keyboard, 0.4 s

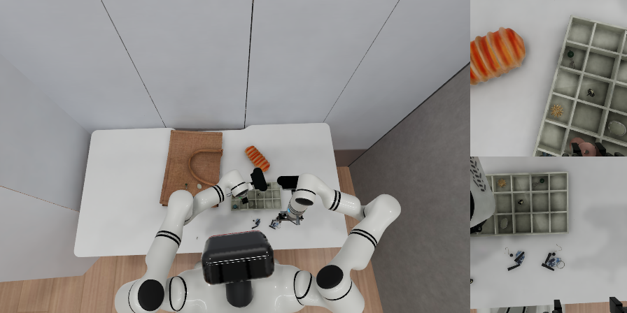R 208 1122 153, 1 99 -11, 100 0 4, 59. L 39 1255 282, 10 99 12, 31 8 -95, 20. Camera 1303, 0 94 35, 100 0 0

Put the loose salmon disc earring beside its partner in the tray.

L> f3 z15
